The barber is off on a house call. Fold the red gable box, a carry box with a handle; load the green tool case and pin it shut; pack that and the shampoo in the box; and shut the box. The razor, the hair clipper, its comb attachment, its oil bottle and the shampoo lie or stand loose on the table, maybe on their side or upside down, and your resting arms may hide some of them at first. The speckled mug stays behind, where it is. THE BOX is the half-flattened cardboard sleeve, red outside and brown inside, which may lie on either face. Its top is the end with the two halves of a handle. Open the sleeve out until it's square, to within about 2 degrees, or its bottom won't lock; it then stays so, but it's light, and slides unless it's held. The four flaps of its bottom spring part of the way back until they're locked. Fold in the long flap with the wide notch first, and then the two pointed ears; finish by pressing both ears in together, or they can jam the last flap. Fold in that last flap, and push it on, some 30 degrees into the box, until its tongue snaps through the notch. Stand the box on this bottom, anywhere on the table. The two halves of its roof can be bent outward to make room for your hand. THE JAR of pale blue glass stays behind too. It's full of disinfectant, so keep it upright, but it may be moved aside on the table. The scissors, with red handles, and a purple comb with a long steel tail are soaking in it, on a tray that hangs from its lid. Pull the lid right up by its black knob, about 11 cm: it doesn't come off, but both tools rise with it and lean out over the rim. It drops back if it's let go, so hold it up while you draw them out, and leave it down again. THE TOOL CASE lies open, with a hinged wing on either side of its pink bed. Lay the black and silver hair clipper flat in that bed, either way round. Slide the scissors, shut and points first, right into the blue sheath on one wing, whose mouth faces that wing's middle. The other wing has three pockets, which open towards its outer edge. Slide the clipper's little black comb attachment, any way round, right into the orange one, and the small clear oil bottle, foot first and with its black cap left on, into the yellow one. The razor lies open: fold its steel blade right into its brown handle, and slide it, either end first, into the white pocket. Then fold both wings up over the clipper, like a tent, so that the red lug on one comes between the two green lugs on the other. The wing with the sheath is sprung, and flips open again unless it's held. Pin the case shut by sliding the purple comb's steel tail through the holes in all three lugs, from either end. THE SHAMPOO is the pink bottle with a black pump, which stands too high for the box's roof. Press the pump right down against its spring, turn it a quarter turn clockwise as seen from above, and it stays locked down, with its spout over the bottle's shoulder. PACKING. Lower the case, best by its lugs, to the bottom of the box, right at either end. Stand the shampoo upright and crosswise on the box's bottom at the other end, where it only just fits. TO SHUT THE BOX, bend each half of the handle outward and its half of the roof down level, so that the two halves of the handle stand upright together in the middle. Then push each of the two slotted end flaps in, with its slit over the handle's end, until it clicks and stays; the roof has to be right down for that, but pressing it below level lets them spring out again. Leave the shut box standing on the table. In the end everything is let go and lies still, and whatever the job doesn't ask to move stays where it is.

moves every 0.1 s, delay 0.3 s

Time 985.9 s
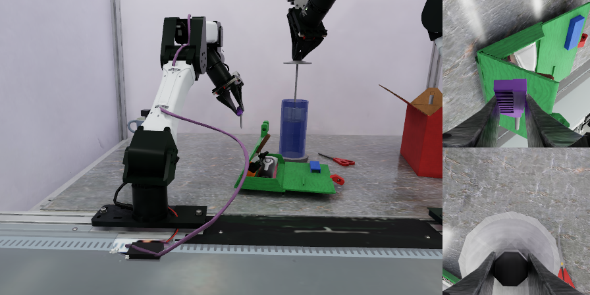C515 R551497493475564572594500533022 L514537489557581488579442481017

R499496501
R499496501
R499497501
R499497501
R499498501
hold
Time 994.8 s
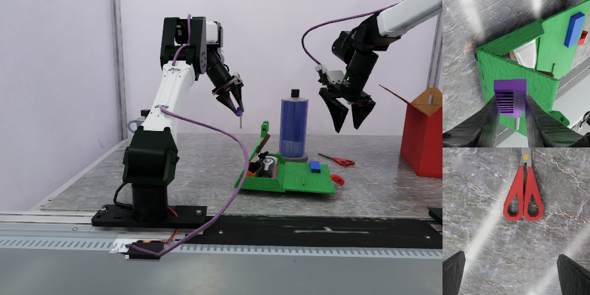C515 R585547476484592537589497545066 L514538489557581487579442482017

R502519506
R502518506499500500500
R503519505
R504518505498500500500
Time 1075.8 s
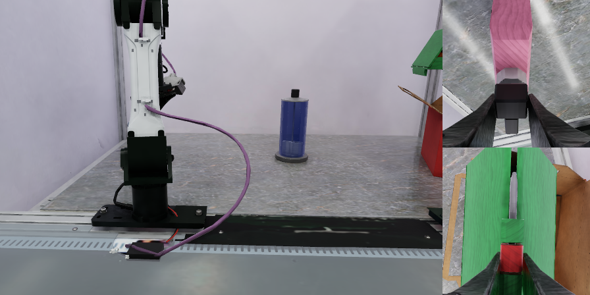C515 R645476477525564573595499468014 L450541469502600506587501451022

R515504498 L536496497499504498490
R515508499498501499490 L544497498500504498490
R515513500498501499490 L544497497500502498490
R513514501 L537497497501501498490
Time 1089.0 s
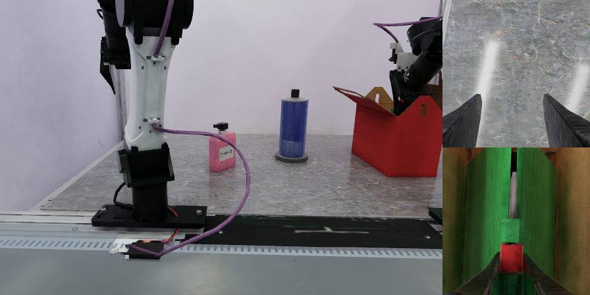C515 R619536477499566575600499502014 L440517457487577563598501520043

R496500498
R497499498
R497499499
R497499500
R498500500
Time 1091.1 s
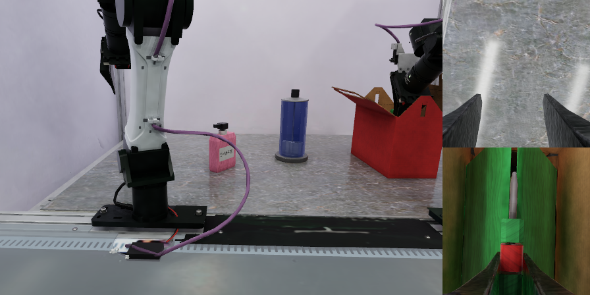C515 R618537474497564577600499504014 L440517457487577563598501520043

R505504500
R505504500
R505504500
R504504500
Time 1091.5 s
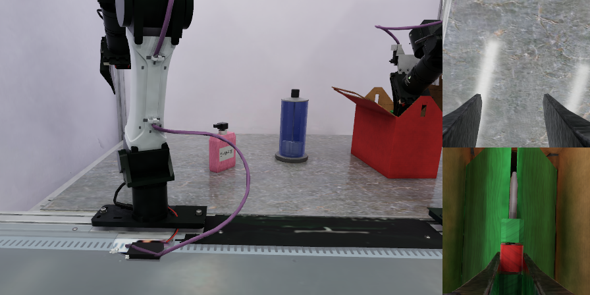C515 R618538475497564577600499504014 L440517457487577563598501520043

R503504499
R503504499
R503503499
R502503499
R502503499
R502503499
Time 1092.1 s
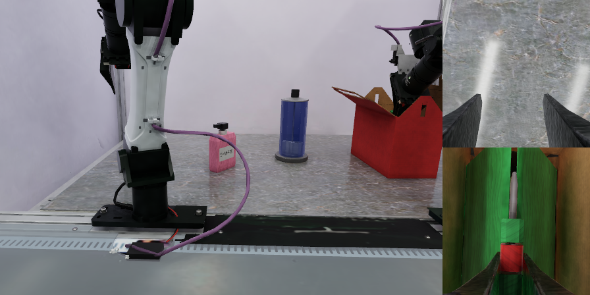C515 R618538475497564577600500504014 L440517457487577563598501520043

R502503499
R501503499
R501503499
R501503499
R501503499
R501503499
R501503499
R501503499
R501502499
R501502499
R501502499
R501502499
R501502499
R500502499
R500502499
R500502499499500499520
R500502499499500499520
R500502499499500499518
R499503497
R498503496
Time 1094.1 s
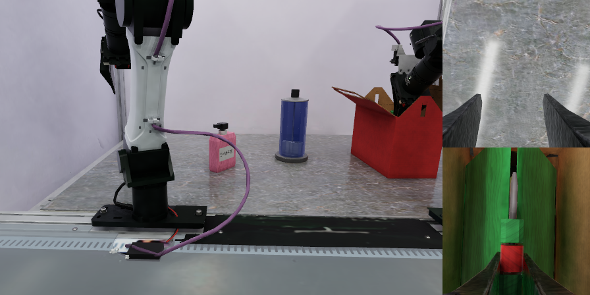C515 R618537475498563578600499504031 L440517457487577563598501520043

R498504496497499501500
R498503496
R498503496
R498502497
R498494499
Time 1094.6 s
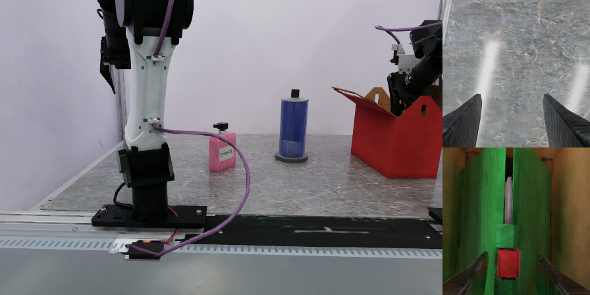C515 R619537475499563578600498503033 L440517457486577563598501520043

R498487501
R498480503
R498476504
R497460502
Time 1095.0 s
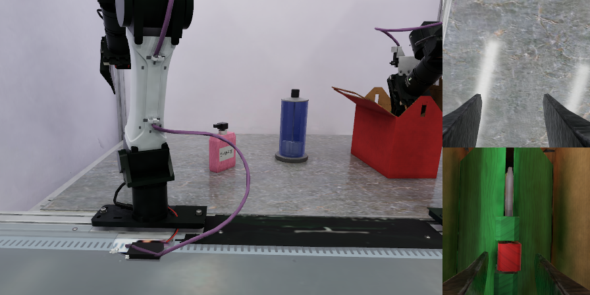C515 R619538474499565576600498503033 L440517457486577563598501520043

R496445499
R493431498
R491428495
R479439488497498501500
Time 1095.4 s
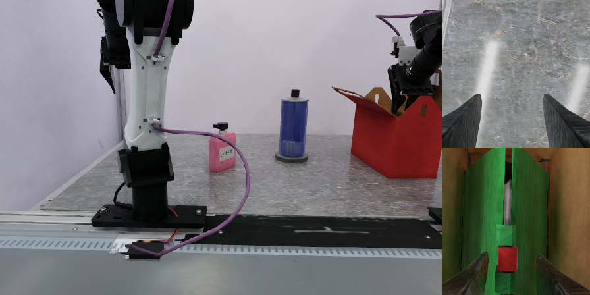C515 R619530476499565576600498503033 L440517457486577563598501520043

R467451483494495501500
R458476479493491500500
R456493477493488500500
R457505476493487499500
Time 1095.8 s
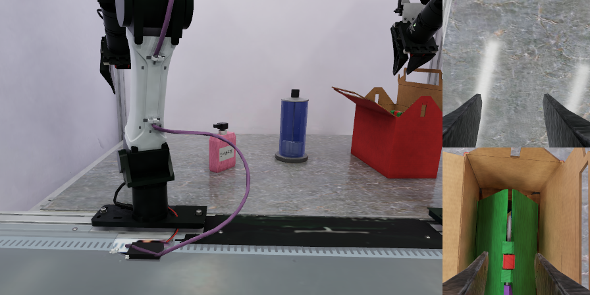C515 R616504478497559580600498505033 L440517457486577563598501520043

R457503478495486500500
R455497481498485500500
R454493484500485501500
R453492485501484501536
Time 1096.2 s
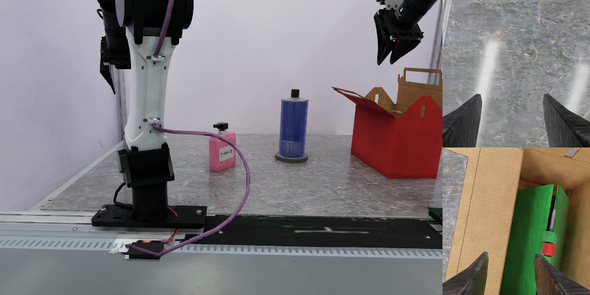C515 R600501472485565575598498522033 L440517457486577563598501520043

R452494486501484501536
R452496486501484501525
R452502488501486501500
R452507491501489502500
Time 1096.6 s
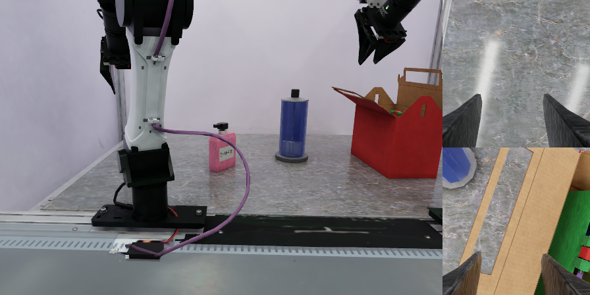C515 R586499467473565571593498537067 L440517457486577563598501520043

R452509495502491502500
R464507499503495503500
R465510501503497503500
R464514501502498503500
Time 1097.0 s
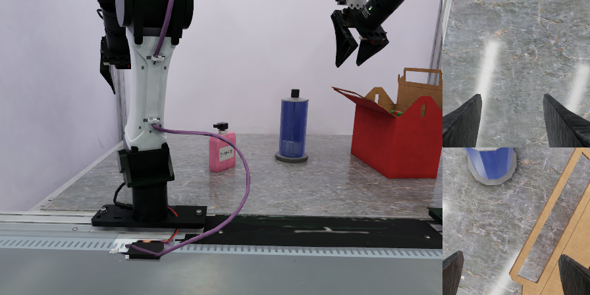C515 R572501463463566565586498551068 L440517457486577563598501520043

R457518500502497503500
R465516500501497503500
R466516500501498503500
R464514500502498503500
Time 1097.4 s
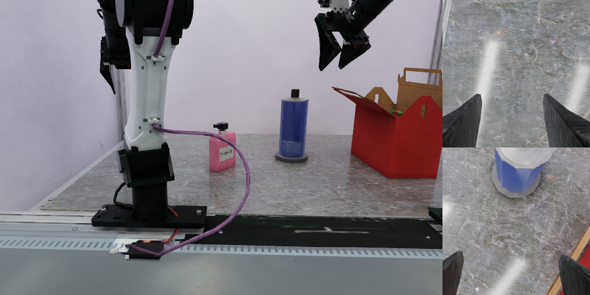C515 R562504463458565564583498556068 L440517457486577563598501520043

R456516499503497504500
R464515498502497503500
R465515499502498503500
R464514500502498503500
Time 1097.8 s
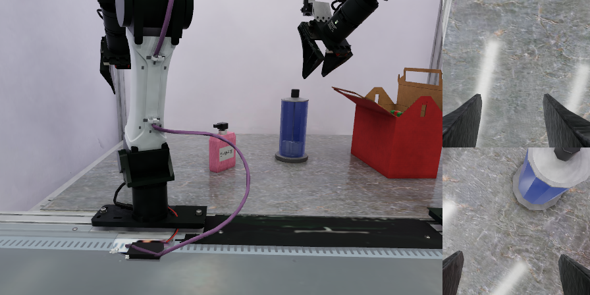C515 R551509463455565562580499560068 L440517457486577563598501520043

R456516498502497504500
R464512498502497504500
R463509499503497504500
R462505500504498505500
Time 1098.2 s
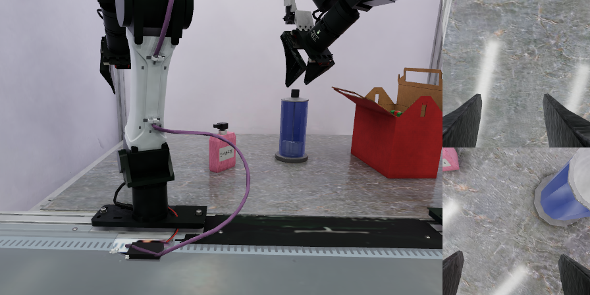C515 R541515462452565559577498564068 L440517457486577563598501520043

R454507499504497506500
R461504499503497505500
R460501499503497506500
R458497501504497507500
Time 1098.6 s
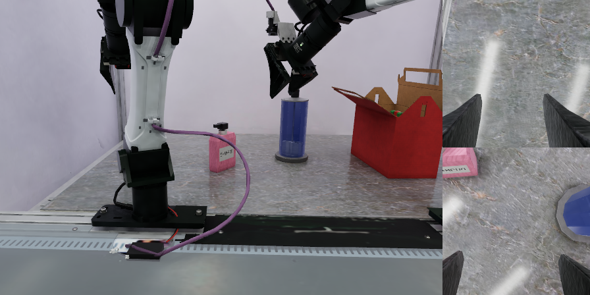C515 R533521461450565557574498567068 L440517457486577563598501520043

R453497500504496508500
R459499498504497507500
R465500497503498506500
R470497499503498506500
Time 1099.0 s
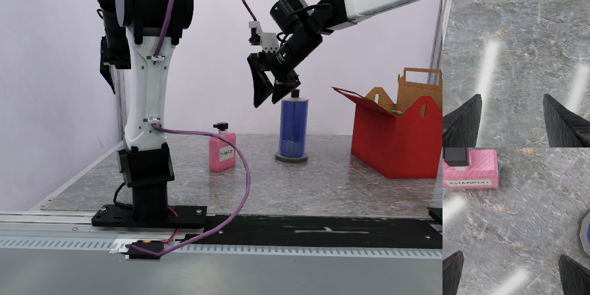C515 R523525461447565554571498571068 L440517457486577563598501520043

R470493500503499506500
R472493500503499506500
R475494498502499505500
R479494498502499505500
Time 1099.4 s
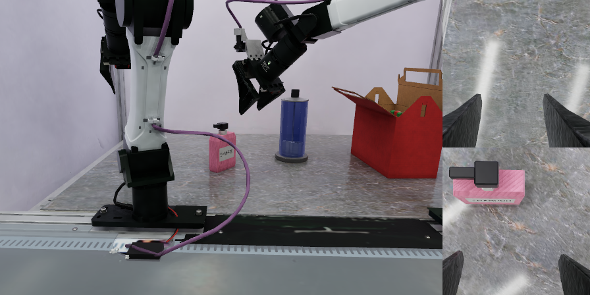C515 R514529461444564553568498574068 L440517457486577563598501520043

R481494499502499505500
R481493498502499505500
R480493498502499505500
R480493497502499505500
